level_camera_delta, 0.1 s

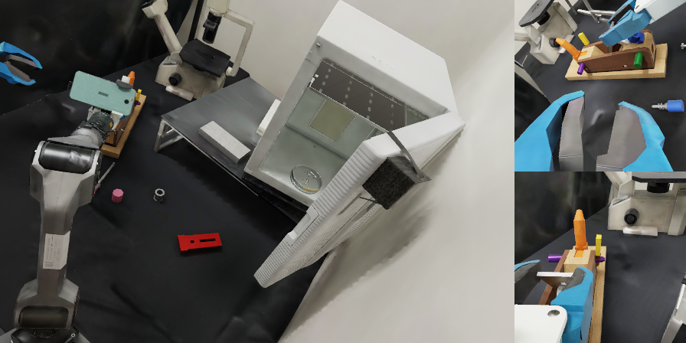R -178 731 916, 3 29 96, 100 1 -3, 43. L -384 667 850, 74 47 47, 24 48 -85, 30. Camera 867, 26 66 71, 93 -37 0

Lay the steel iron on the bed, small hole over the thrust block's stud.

R500507496501500500484 L500500500500500500501
